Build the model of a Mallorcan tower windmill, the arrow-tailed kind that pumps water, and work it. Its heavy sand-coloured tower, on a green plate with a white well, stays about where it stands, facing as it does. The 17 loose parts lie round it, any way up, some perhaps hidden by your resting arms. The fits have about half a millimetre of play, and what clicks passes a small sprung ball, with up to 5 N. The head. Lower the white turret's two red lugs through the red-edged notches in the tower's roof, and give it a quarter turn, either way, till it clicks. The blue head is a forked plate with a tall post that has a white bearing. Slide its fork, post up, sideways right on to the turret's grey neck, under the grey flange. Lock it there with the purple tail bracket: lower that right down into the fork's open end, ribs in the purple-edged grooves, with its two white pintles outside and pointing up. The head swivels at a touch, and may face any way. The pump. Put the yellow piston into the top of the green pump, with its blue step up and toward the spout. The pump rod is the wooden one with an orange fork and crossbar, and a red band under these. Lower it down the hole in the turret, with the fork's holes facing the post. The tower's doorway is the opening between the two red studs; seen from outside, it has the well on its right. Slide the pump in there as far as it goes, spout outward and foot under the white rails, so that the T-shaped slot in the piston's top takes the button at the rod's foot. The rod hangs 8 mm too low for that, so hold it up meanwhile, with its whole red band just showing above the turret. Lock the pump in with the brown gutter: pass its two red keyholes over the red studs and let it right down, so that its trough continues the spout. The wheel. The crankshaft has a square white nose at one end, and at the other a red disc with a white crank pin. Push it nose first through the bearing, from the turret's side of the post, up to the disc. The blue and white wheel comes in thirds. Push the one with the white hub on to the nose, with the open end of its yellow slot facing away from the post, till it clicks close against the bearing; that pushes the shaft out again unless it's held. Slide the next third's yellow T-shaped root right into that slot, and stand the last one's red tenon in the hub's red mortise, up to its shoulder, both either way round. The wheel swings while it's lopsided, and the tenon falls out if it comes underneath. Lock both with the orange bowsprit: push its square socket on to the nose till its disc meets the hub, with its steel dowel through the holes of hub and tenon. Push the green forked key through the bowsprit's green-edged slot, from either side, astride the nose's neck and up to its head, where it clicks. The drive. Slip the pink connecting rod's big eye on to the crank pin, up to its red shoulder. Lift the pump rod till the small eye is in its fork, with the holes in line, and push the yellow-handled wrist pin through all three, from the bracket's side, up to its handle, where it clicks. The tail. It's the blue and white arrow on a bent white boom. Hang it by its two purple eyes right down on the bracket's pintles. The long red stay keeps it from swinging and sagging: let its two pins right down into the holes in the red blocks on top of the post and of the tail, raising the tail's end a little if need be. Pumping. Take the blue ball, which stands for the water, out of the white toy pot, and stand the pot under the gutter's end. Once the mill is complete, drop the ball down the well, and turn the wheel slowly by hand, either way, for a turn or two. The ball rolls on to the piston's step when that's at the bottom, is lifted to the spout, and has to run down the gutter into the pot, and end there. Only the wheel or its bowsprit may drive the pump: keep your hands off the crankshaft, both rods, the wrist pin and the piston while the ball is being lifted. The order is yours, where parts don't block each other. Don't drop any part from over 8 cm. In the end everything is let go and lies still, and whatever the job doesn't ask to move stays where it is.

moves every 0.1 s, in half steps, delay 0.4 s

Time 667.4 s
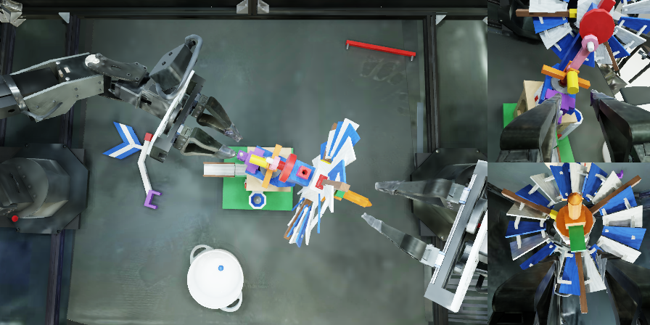C584 R536596249433567531457499410032 L494618269588525459474452416028

L496504498
hold
hold
hold
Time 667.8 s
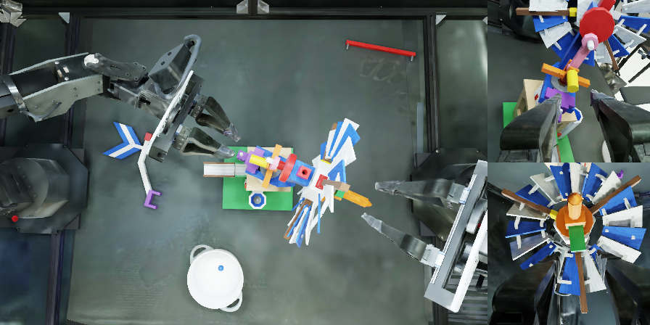C584 R536596249433567531457499410032 L493618269588525459474452416028

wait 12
L497504497503502500500
L489514488508506503500
L477528480518514508500
L463542466528522510500
L449556457537530513500
L435570453543538516500
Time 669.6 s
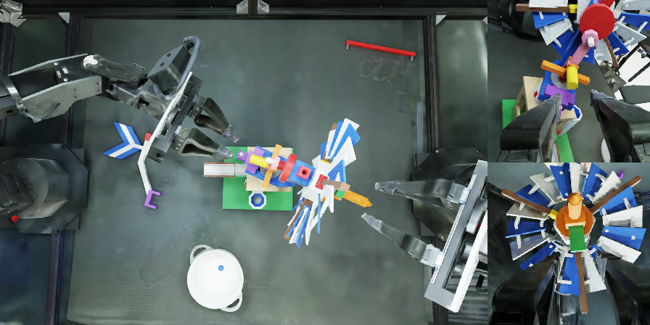C584 R536596249433567531457499410032 L492620269587527458474452416028

L422578454548544519500
L411584458552548521500
L402586466555552521500
L395586474555556521500
